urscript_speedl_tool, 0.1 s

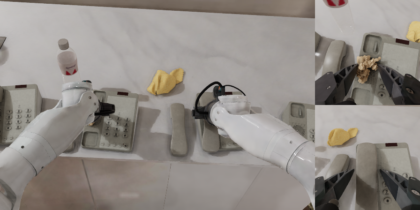R 211 792 624, -2 77 63, 100 0 4, 64. L -170 801 611, -1 84 54, 99 -5 9, 47. Camera 862, 4 77 63, 100 -5 0

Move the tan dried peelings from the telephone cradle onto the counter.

speedl(in_tool([0.055, 0.006, -0.167, 0.00, 0.00, 0.00]), a=5) # right
rq_move(41) # right
speedl(in_tool([0.034, 0.024, -0.126, 0.00, 0.00, 0.00]), a=5) # left
rq_move(248) # left
